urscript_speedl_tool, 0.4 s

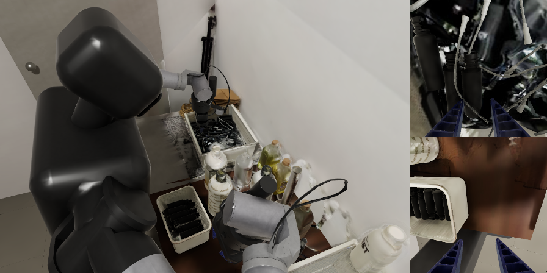R 36 708 301, -17 95 26, 38 30 -87, 39. L -23 882 964, 3 99 11, 16 10 -98, 33. Camera 906, 0 70 72, 100 0 0

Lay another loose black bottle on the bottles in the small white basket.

speedl(in_tool([0.000, 0.000, 0.000, 0.00, 0.00, 0.00]), a=5) # right
rq_move(157) # right
speedl(in_tool([0.002, 0.010, 0.029, 0.01, 0.00, 0.00]), a=5) # left
rq_move(231) # left
